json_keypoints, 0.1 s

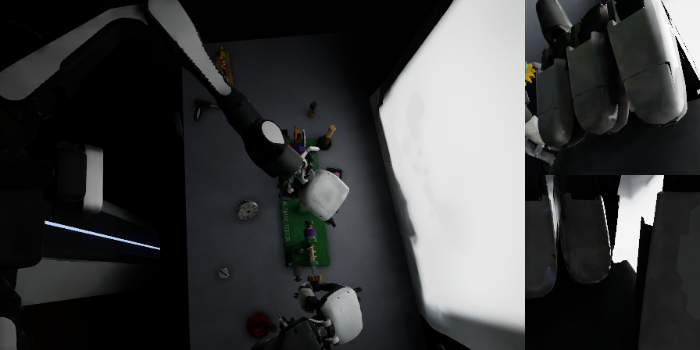R 476 -186 115, -8 71 -70, -99 4 16, 17, tips 34 94 68, 35 49 73, 22 72 5, 35 72 -11, 50 70 -24. L 490 2 130, -31 -41 -86, 77 -64 2, 89, tips 29 -131 75, 34 -14 79, 19 -71 12, 34 -70 -2, 41 -78 -26. Camera 358 -130 866, 3 29 -96, 99 -11 0
{"right": {"points": [486.1, -271.2, 198.9, 494.9, -186.8, 112.1, 457.9, -185.1, 118.0], "thumb": [33.7, 93.6, 68.0], "index": [35.1, 49.2, 73.2], "middle": [21.9, 72.2, 4.6], "ring": [35.0, 72.3, -10.7], "little": [50.5, 69.7, -23.7]}, "left": {"points": [526.9, 50.7, 233.5, 531.9, -32.8, 131.6, 447.8, 36.7, 129.0], "thumb": [28.6, -130.6, 75.3], "index": [33.6, -14.1, 78.9], "middle": [19.4, -70.6, 11.9], "ring": [34.3, -70.1, -2.3], "little": [41.0, -78.0, -26.3]}}

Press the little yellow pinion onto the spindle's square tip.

{"right": {"points": [486.0, -271.2, 199.0, 486.1, -186.3, 113.6, 466.4, -185.5, 116.7], "thumb": [33.8, 93.7, 68.0], "index": [35.1, 49.1, 73.3]}, "left": {"points": [547.6, 18.6, 228.0, 543.3, -76.0, 134.9, 476.6, 14.2, 115.9], "thumb": [28.6, -130.5, 75.3], "index": [33.7, -14.6, 78.8]}}
